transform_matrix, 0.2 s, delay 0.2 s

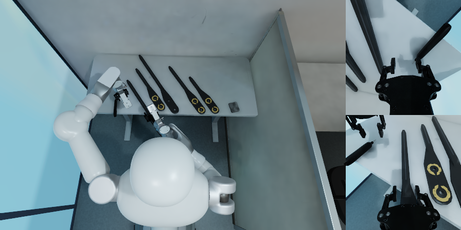R 475 139 43, 70 50 -50, 58 -81 0, 43. L 554 312 92, 8 4 -100, -58 82 -1, 46. Camera -4 -19 1202, 38 0 -93, 5 -100 2
right matrix: 0.407 0.582 0.704 0.475 0.291 -0.813 0.504 0.139 0.866 0.000 -0.500 0.043; gripper: 0.043
left matrix: -0.813 -0.576 0.079 0.554 -0.575 0.817 0.045 0.312 -0.090 -0.009 -0.996 0.092; gripper: 0.046

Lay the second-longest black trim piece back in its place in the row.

right matrix: 0.404 0.578 0.709 0.501 0.290 -0.816 0.500 0.152 0.867 0.003 -0.498 0.030; gripper: 0.042
left matrix: -0.813 -0.577 0.080 0.554 -0.576 0.816 0.044 0.312 -0.090 -0.010 -0.996 0.092
